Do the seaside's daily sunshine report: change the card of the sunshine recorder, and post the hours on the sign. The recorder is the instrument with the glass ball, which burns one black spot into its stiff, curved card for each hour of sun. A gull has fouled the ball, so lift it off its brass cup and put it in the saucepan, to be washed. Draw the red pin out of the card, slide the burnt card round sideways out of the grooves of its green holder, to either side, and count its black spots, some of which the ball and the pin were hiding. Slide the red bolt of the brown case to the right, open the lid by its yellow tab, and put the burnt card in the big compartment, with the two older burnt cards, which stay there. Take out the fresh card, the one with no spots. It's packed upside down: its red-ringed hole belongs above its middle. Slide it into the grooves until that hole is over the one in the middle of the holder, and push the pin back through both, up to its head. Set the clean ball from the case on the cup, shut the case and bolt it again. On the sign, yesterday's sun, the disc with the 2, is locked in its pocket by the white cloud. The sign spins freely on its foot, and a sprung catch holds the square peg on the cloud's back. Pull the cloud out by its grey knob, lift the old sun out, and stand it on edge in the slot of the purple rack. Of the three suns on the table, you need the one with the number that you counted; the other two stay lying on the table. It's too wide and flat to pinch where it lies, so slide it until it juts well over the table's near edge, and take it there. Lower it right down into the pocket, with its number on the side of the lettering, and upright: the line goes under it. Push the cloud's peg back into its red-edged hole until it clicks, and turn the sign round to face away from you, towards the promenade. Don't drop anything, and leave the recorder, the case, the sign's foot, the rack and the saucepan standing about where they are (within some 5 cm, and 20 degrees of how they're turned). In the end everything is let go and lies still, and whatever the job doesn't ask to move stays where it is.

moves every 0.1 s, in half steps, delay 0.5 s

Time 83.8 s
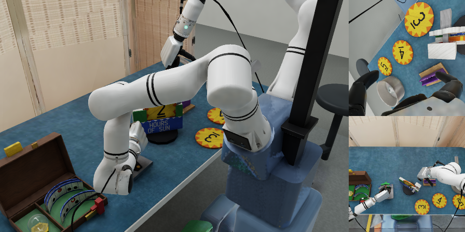C533 R508629529554584502417554487098e566523517 L456666464444571543558496582014e468586404

L489504506
L491504505
L494502502
L496502501
L496502501
L497502502
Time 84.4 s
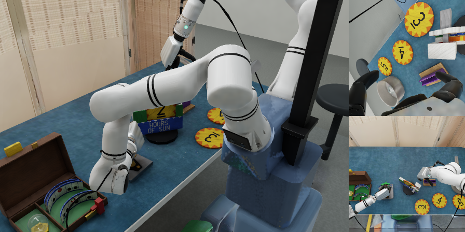C533 R508629529554584502417554487098e566523517 L452668466444571543557496582014e468587404

L496502501
L496502501
L496502501
L496502501
hold
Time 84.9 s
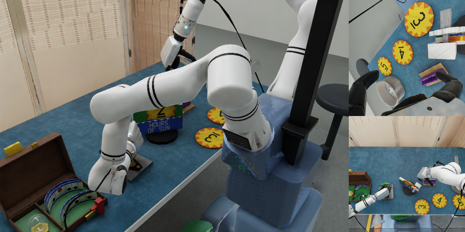C533 R508629529554584502417554487098e566523517 L452668466445571543558495582014e468587404

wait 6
R511514507500504503500 L498500501500500500527
R524526514502504506500 L500500500500500500527
R554552536504508512500 L511484491500500500517
R570570552503512520500 L523470481500500500505
R590584561503514523500 L524462473502494496509
R593584559503514523500 L522464467502488493508
R594588550499512518500 L495466445507470479516
R592592544500512516500 L466468425513454469514
R581596530497510512500 L434482402511442466518
R572598519495508509500 L421494392510438464513
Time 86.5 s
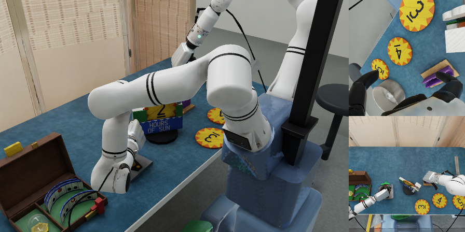C533 R518641536544590501410544494098e573525523 L455664464444571543557495582031e467585403

R544576511497506505500 L412502386505438468516
R521554504498504504500 L411510385502438470512
R502526499 L411514382498438476513
R502510499 L414516382494440479509
L416516382492440483506e498464458
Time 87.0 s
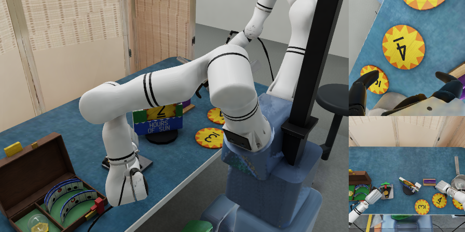C533 R540664548531595497405531503098e586540537 L448658447449581530522478595052e464581393

L418514381492440486500e500464464
L428518391494444489500
L435520403492450493500
L456526438495466497500
L471526467496480498500
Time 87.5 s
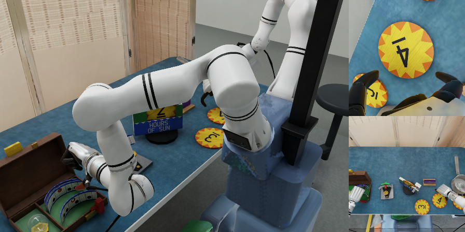C533 R545673549528596495404529505098e590551540 L426661418460592505465479591067e463575381

L490520490499492498500
L498508497
hold
hold
hold
